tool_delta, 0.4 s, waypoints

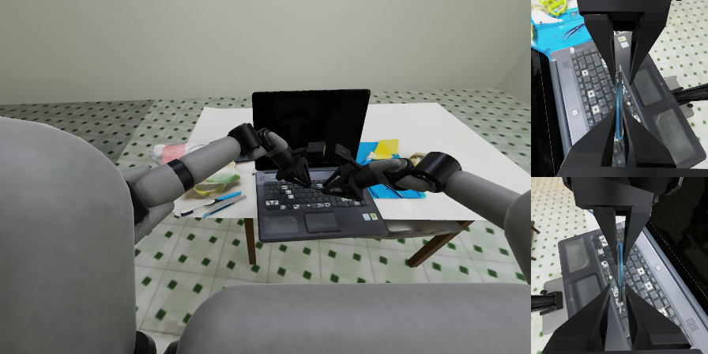R 172 459 403, -71 67 22, 30 1 95, 22. L 121 462 423, 64 74 -21, -31 0 -95, 9. Base. Camera 551, 0 72 70, 100 0 0

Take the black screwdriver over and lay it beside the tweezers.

R504504472499500500501 L481506482504500498492 B500500500
